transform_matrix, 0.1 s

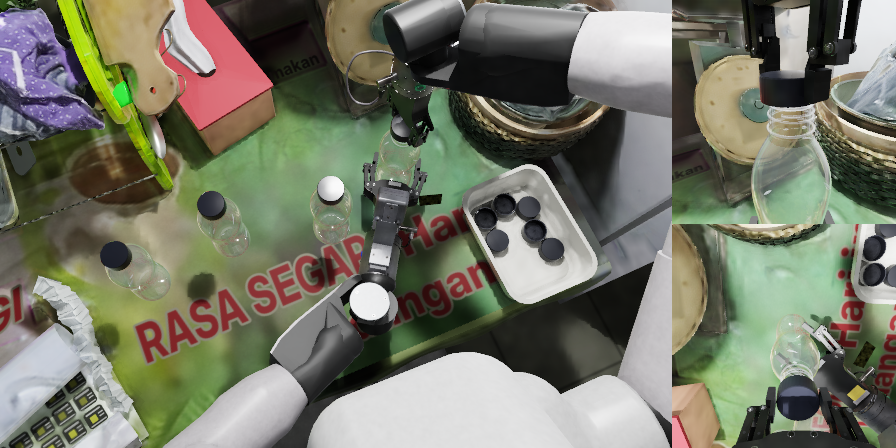R 449 -196 228, 0 0 -100, -100 -3 0, 41. L 444 -193 86, 81 -55 -21, -56 -83 0, 62. Camera 113 58 1104, 26 -11 -96, -39 -92 0
right matrix: 0.033 -0.999 0.004 0.449 -0.999 -0.033 0.002 -0.196 -0.001 -0.004 -1.000 0.228; gripper: 0.041
left matrix: 0.173 -0.561 0.810 0.444 -0.115 -0.828 -0.549 -0.193 0.978 0.002 -0.207 0.086; gripper: 0.062

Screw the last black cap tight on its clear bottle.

right matrix: 0.030 -1.000 0.002 0.448 -1.000 -0.030 0.003 -0.196 -0.003 -0.002 -1.000 0.224; gripper: 0.035
left matrix: 0.173 -0.562 0.809 0.444 -0.115 -0.827 -0.550 -0.194 0.978 0.002 -0.208 0.086; gripper: 0.022
